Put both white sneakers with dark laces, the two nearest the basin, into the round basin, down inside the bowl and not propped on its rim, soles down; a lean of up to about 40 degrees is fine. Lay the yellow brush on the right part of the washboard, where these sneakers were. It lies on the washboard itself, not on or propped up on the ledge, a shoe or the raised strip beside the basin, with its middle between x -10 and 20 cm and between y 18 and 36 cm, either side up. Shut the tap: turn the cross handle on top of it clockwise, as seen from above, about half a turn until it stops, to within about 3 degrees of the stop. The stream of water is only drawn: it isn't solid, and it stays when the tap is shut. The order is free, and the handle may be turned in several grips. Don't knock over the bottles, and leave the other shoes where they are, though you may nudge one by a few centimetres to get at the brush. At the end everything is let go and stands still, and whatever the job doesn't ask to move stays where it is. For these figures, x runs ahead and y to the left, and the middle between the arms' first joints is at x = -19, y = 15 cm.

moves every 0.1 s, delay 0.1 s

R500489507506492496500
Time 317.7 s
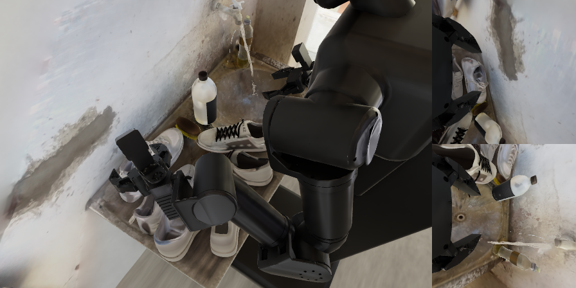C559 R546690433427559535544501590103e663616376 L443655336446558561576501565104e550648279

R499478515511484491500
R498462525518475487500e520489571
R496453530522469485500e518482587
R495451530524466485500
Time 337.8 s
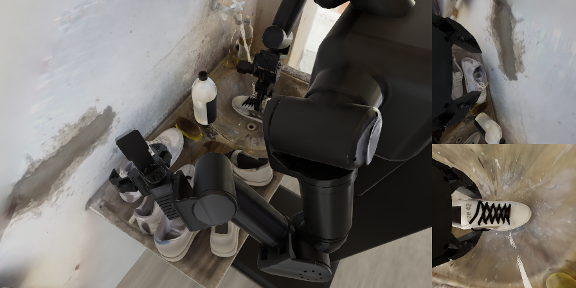C559 R554730441511599500555493583097e580590466 L443655336446558561576501565104e550648279

hold
hold
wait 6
R499486500
R497472500
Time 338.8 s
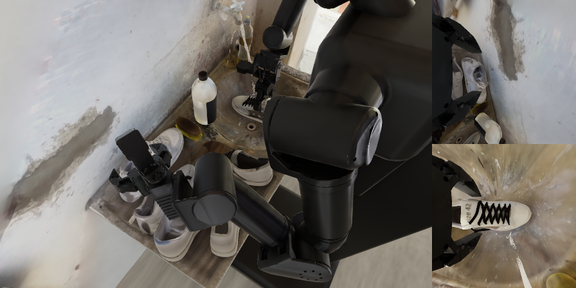C559 R555729441512599500555493583099e581588467 L443655336446558561576501565104e550648279

R492456499
R490447497
R486447485499499503500
R483450474499498504500
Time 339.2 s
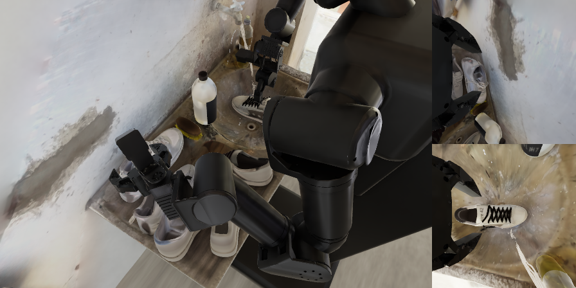C559 R552710438511599500555494584099e585579469 L443655336446558561576501565104e550648279

R482461459498497505500
R479470451498496507500
R482477444497496505500e488506497
R482481442497496505500e480510495
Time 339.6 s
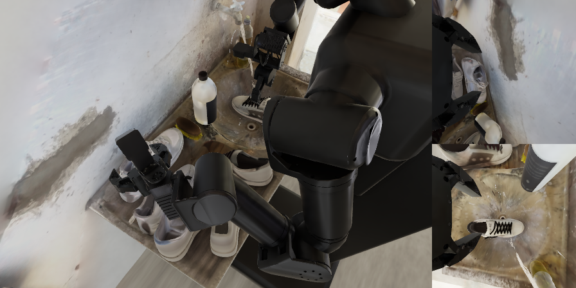C559 R544697420503600499552499586099e584575468 L443655336446558561576501565104e550648279

R480486441497495504500
R481488440497494503500
R478492441498494503500
R478495442498493502500
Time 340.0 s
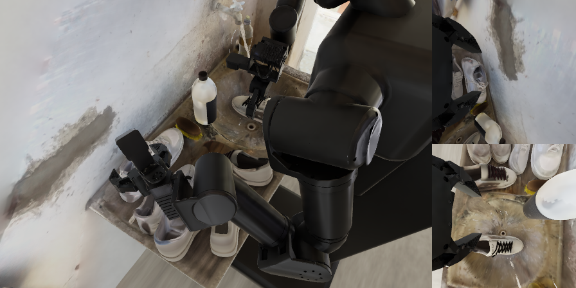C559 R535692397498600496546504589099e570580462 L443655336446558561576501565104e550648279

R475499442499493501500
R472502444500493500500
R472504443499493500500e462526463
R471504444499493500500e469529462
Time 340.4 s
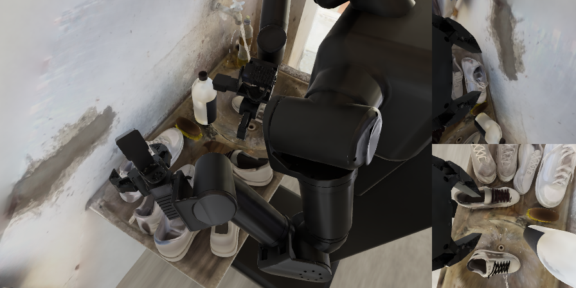C559 R524693375498600496537505593099e552587450 L443655336446558561576501565104e550648279

R479503456499495499500
R485501467499496500500
R493501485e497513490
R499500495e502511499
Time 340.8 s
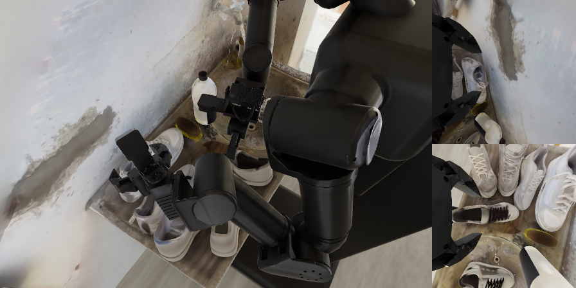C559 R517693362497600495531506595099e545594440 L443655336446558561576501565104e550648279

hold
hold
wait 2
R502510500500501500500
R505521499500503500500
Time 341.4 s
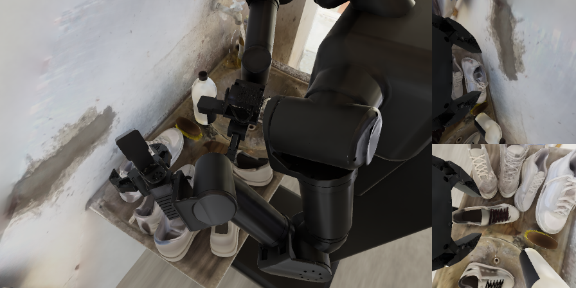C559 R517695362497600494532506594099e546598440 L443655336446558561576501565104e550648279

R508532498
R508537497500502499500e511534494
R505535498e513535494
R506533496
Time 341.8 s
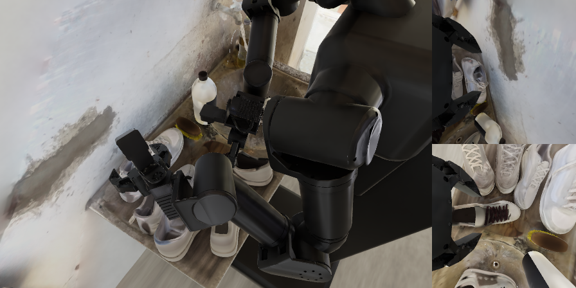C559 R519708361498600495535505593099e548606438 L443655336446558561576501565104e550648279

R502522497
R502514498
R501507498500499500460e508513499
R501502498500499500460e508511501
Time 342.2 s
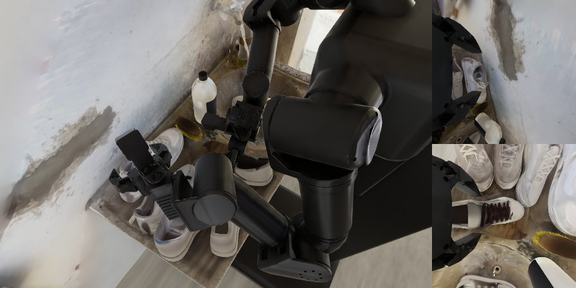C559 R518715361497600495535505594095e550611436 L443655336446558561576501565104e550648279

R502501498499501499460
R501501500500500500460
R501501500500500500460
R501500500500500500460
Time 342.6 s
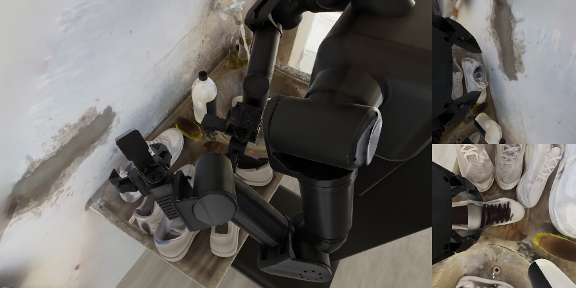C559 R519715360498600495535506594079e551613436 L443655336446558561576501565104e550648279

R500493500
R500486500
R500469500
R497456500e505490514
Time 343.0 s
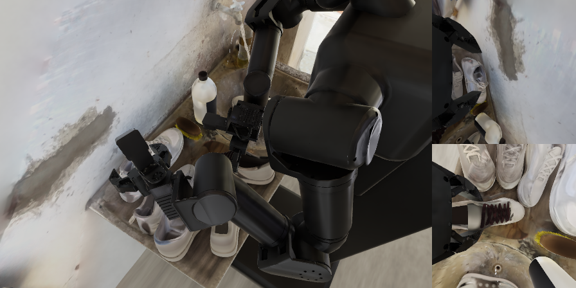C559 R520710361499600495535504593079e552612438 L443655336446558561576501565104e550648279

R496455500e504489514
R497459499
R498475499
R496490499
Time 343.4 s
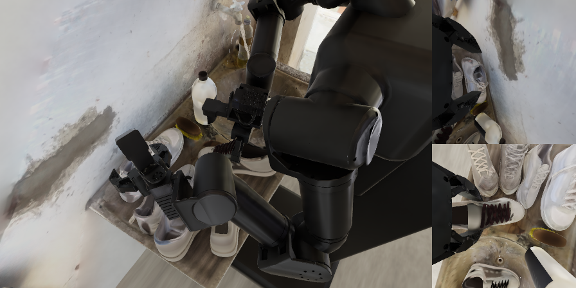C559 R520695361499600495535505593079e552608442 L443655336446558561576501565104e550648279

R498497499
R498498499
R498498499
R499498499
R499498499
hold
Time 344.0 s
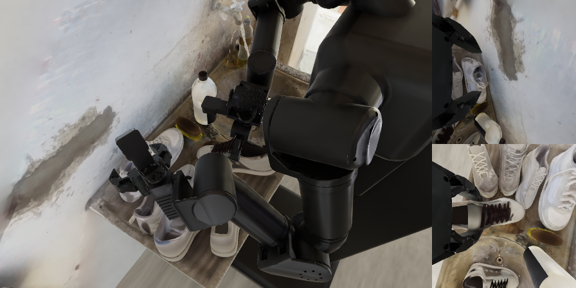C559 R520695361498600495535506593079e553607443 L443655336446558561576501565104e550648279

hold
R509499513500502500490
R518499526500503500490
R527501544501505501490
R532501552502506501490
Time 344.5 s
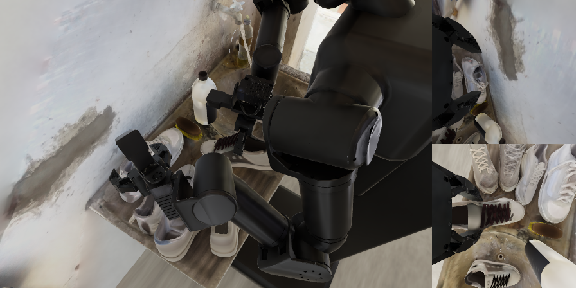C559 R525694371496600495538506592079e561605450 L443655336446558561576501565104e550648279

R534501557502508501490e545477538
R531501557502508501490e548474534
R525503561503508501490
R521507561502509502490
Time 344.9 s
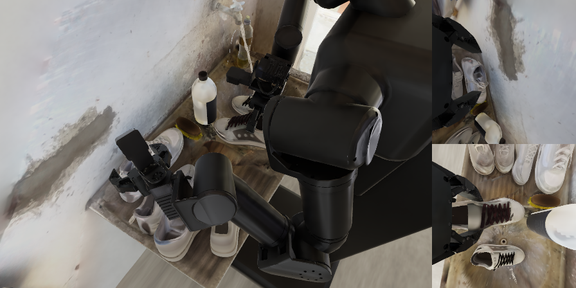C559 R537695394494600499548504587079e580598463 L443655336446558561576501565104e550648279

R515518557502509502490
R512528553502508501490
R506541536502505500490
R502550523502503499490
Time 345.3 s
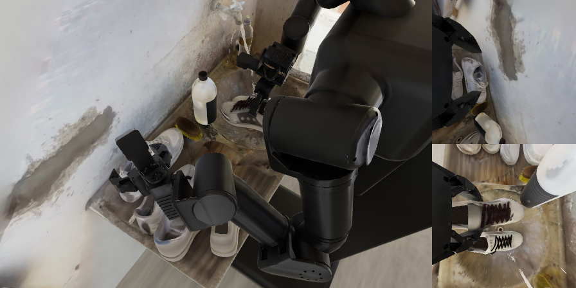C559 R540705415490599503557504582079e593596468 L443655336446558561576501565104e550648279

R501552509
R502550505
R502539502
R504530500
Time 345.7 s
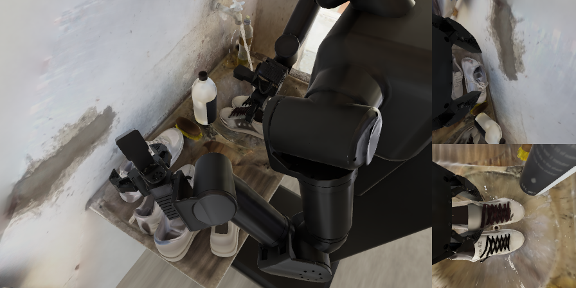C559 R539724418491600503557503582079e589602465 L443655336446558561576501565104e550648279

R503520500
R503513499
R502507499499500500514
R502503499499500500507
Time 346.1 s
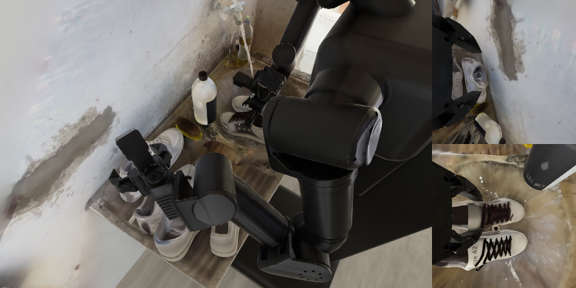C559 R539729417491600502558503582079e587606463 L443655336446558561576501565104e550648279

R502501501
R503501501
R503501501
R502502501
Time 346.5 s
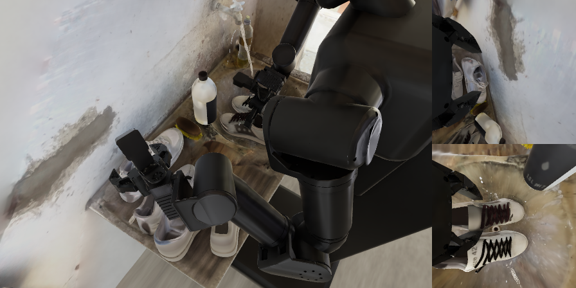C559 R540729418491600502558504582086e587606463 L443655336446558561576501565104e550648280

R502501500
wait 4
R500493499 L508506510499499499500
R500485499 L515513520
R499474500 L527520534499499498500
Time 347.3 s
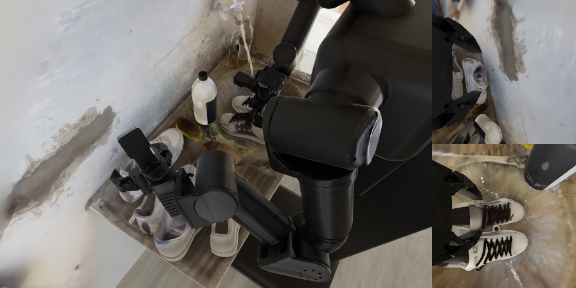C559 R540727417491600502557504582086e589604464 L445657339445558560575502566104e552648281

R498466501 L532527539498497496500
R497455502 L537528545499498496500e524495506
R499447504 L536527544499498496500e521494503
R506446515500500499506 L536529541498498496493
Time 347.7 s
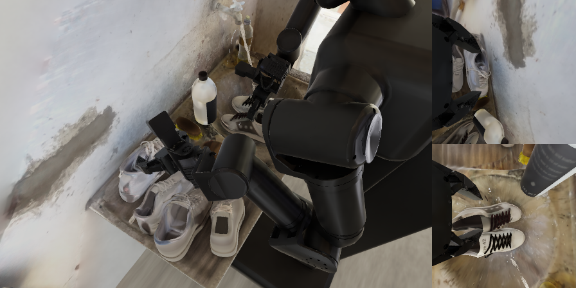C559 R541710417492600502557503582086e596595468 L457668355443562554570502571104e561647285

R512447524500500498506 L535529543499498496493
R518451535500500497513 L536532543499498495489
R522453539499500496510 L535531541498498496491
R516464535500501498511 L534531540498498497486
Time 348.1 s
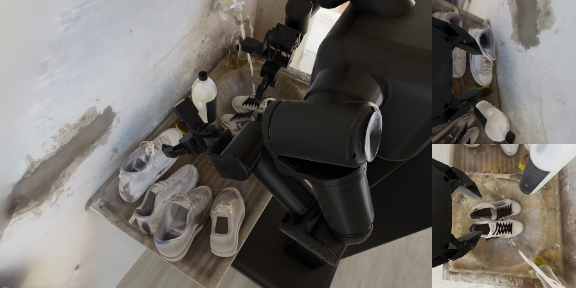C559 R551690428499600499556501583096e610584470 L469680371443566549567501575094e566646288

R508474525501501499507 L533532540498498497489
R504487512 L533533540498498496484
R499495506 L531531541498498497488
R500499503 L523524532499498498488
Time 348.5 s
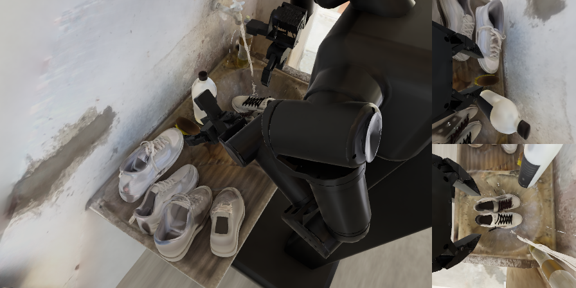C559 R553684434500600499557501582102e620580469 L482693386444570544563501578077e565647290

R500499502 L517517524499499498492
R500500502 L507507512
R500500502 L502501506
L499499502
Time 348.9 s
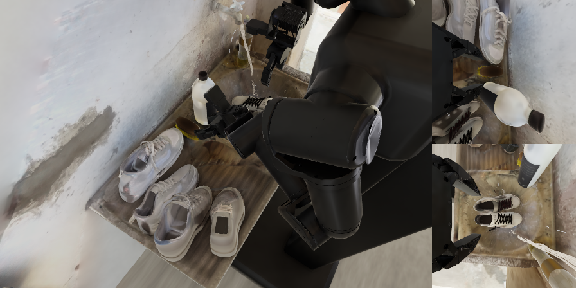C559 R554684434500600499557501582102e620580469 L486697392445571543562501578070e563648293

hold
hold
L497508503
L494516504
L491525505e481505498
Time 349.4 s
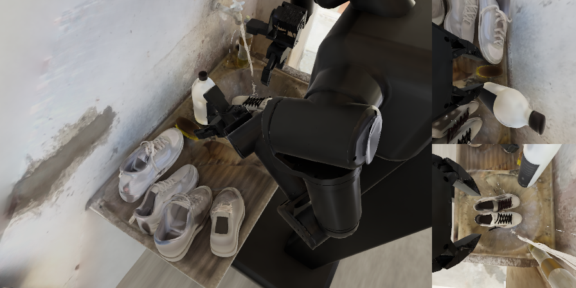C559 R554684434500600499557500582102e620580469 L486700393445571544562500578070e561648293

L487529506e475507498
L484526505
L486520507499499501500
L488515508
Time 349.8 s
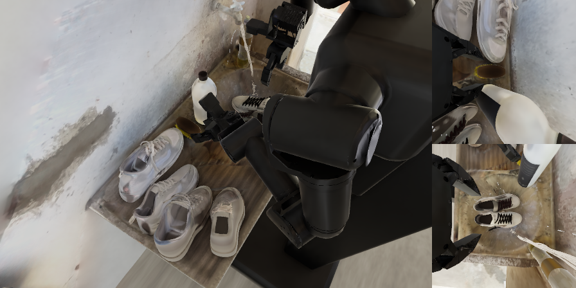C559 R554684434500600499557500582102e620580469 L481711396444571543562501579070e554650294

L489513508e474504500
L490509506e471504495
L489506503
L494503502500501501460
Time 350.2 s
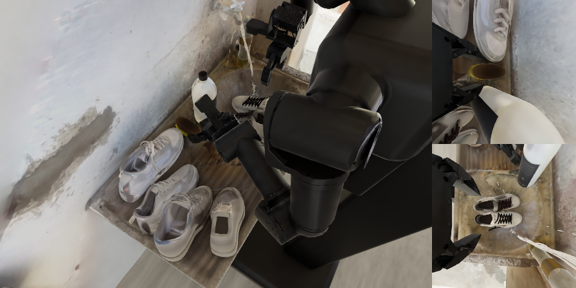C559 R554684434500600499557500582102e620580469 L477715398444571542561501579070e547652295

L498501501500501500460e494500497
L500501500500501500460
L499500500500500500460
L500500499500500500460
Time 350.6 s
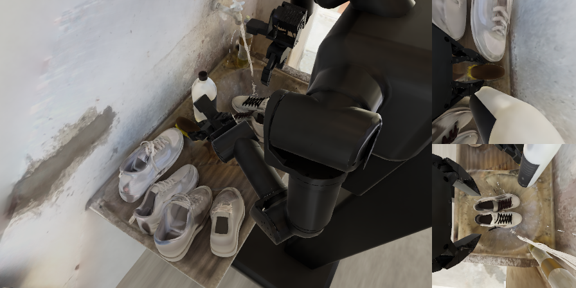C559 R554684434500600499557500582102e620580469 L477715399444571543562501579044e545652295

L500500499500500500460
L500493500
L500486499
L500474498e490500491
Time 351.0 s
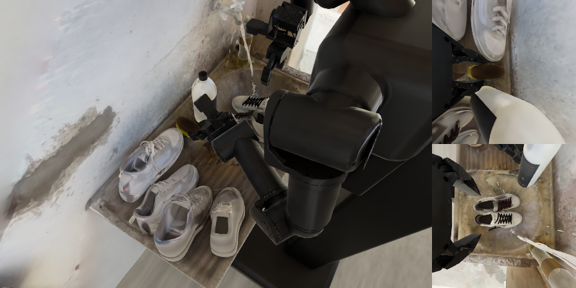C559 R554684434500600499557500582102e620580469 L478713399445571543562501578044e545652294

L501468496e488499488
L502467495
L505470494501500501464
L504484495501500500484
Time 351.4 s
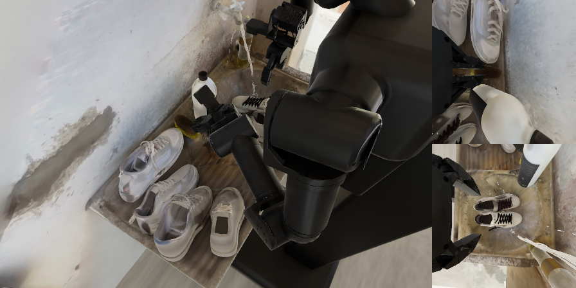C559 R554684434500600499557500582102e620580469 L479700397444571543562501579001e542652291

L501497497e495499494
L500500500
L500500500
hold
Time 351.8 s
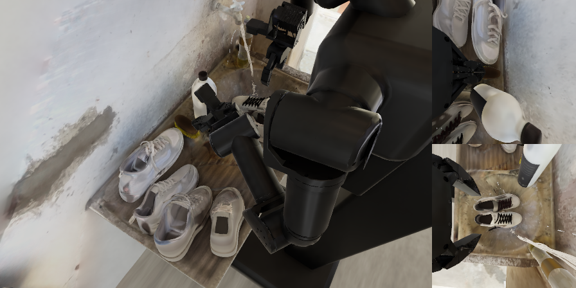C559 R554684434500600499557500582102e620580469 L479699397444571543561500579000e542651289

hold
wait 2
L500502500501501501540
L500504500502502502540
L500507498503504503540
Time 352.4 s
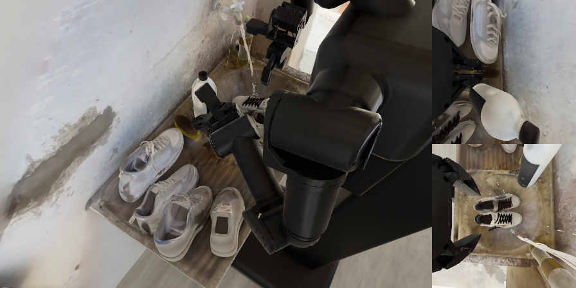C559 R554684434500600499557500582102e620580469 L479699397444569545562499578026e541651287

L501508498503506504533e484495479
L501510497502506504521e483495479
L500509498502506505512
L498505499502504504505
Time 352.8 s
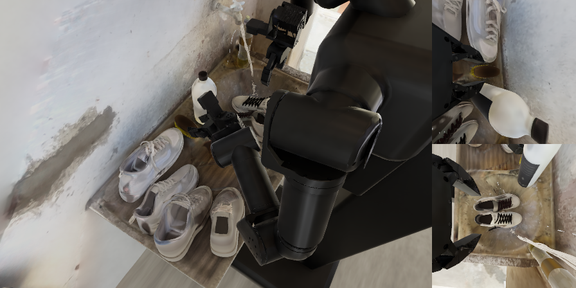C559 R554684434500600499557500582102e620580469 L479702397443563553568500573058e537649281

L500505499502503502500
L501503499
L502503498
L502501500
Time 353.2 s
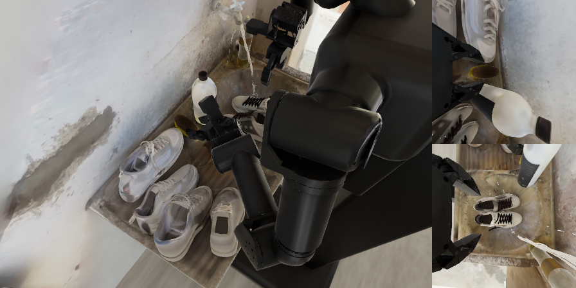C559 R554684434500600499557500582102e620580469 L478703397443561556570500571059e535649279

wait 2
L498509502
L495516505
L492521509
L488520513
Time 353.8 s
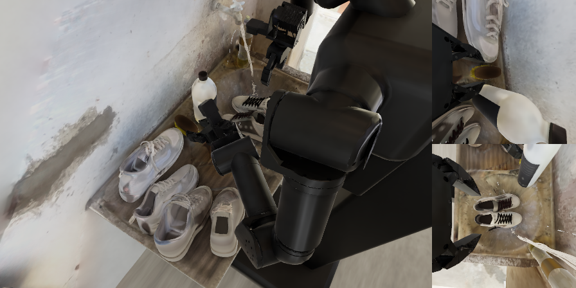C559 R554684434500600499557500582102e620580469 L477709398444561556570500571059e535649281

L487517513
L487511513
L490505512
L492503509
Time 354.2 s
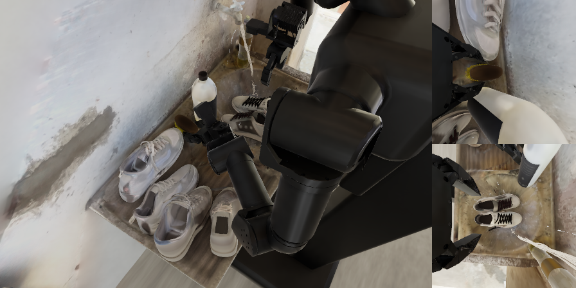C559 R554684434500600499557500582102e620580469 L473715402444561555570500571059e533651286

L496501506500500501460
L498499503500500501460e493500501
L499498503501500500460e494499500
L497498501500500500460
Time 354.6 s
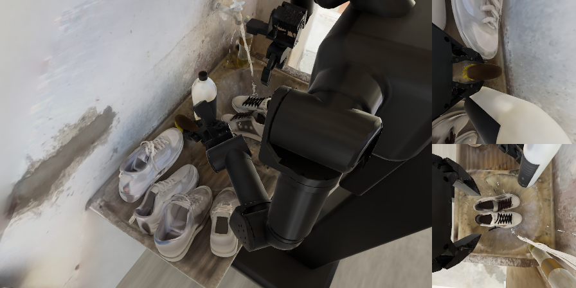C559 R554684434500600499557500582102e620580469 L473716403444561556570500571046e532651288

L497498501500500500460
L498498501500500500460
L498498501
L498498500
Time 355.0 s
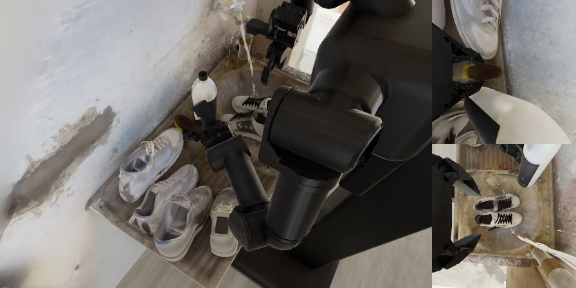C559 R554684434500600500557500582102e620580469 L473716403444561556570500571046e531651288

L499498500
hold
hold
hold
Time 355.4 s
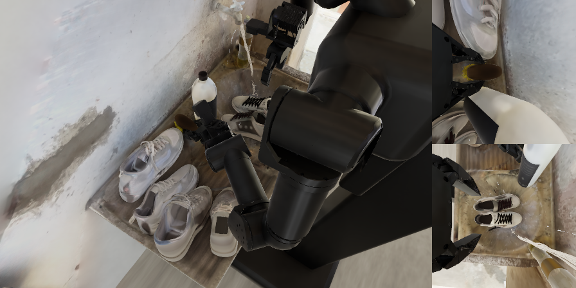C559 R554684434500600500557500582102e620580469 L472716403444561556570500571046e531651288

hold
L500493500
L500486500
L501475498
L503470496
L506471494
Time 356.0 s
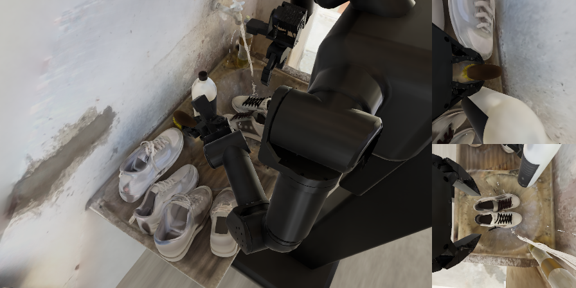C559 R554684434500600500557500582102e620580469 L472706403444561556570500571046e530650286

L508474492
L506487494
L503497497
L502502498
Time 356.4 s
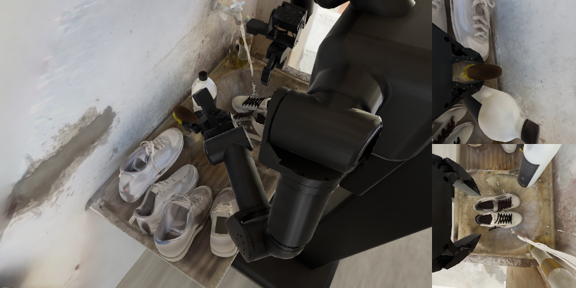C559 R554684434500600500557500582102e620580469 L474700401444561556570500571046e531649282

L501502499
L501502499
L501502499
L501502499
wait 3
L511500488499500499490
L521501475498500497490
L534502461496500494490
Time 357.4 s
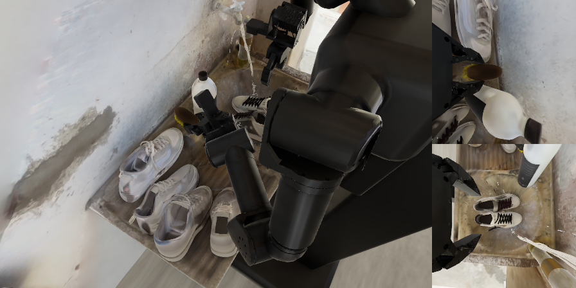C559 R554684434500600500557500582102e620580469 L478700396445563555570499571046e533648277

L541502452494500492490
L544505450495501492490
L543508451495501493490e530477461
L541520454495500494490e530478467
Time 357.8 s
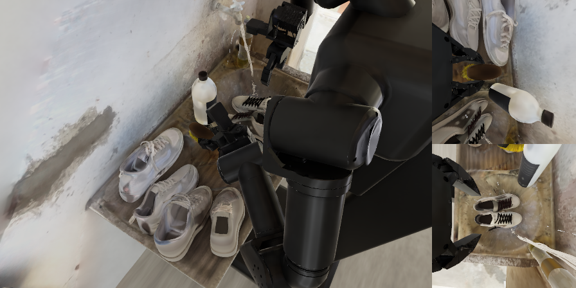C559 R554684434500600500557500582102e620580469 L493701377451571550571498571046e540641264

L540528459496500494490
L530541470497500496490
L521549481
L514542490
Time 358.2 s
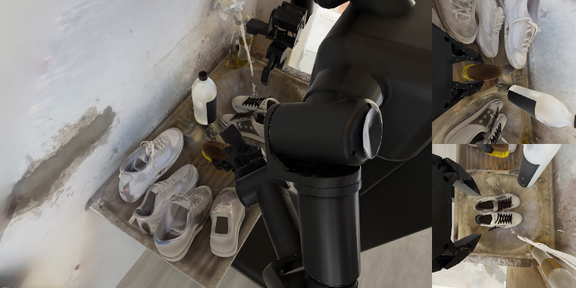C559 R554684434500600500557500582102e620580469 L503716365454575548570497572046e547636256

L509531496
L504518501e508504508
L501512502e507504507
L500505502500500500521
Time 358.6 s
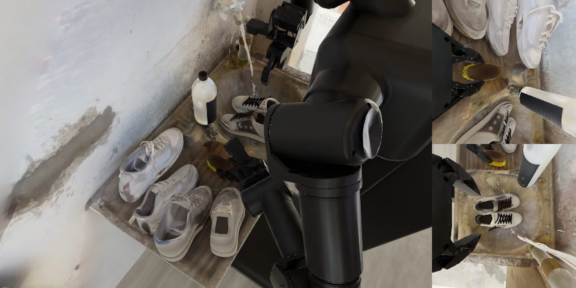C559 R554684434500600500557500582102e620580469 L506725364455575548570497571046e550637257

L500502501500500500521
L500499502501500500518
L500499502500500500508
hold
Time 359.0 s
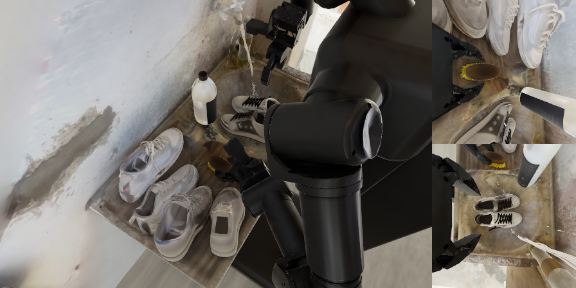C559 R554684434500600500557500582102e620580469 L506726364455576548570497571065e550637258

hold
L499499502
L499499502
hold
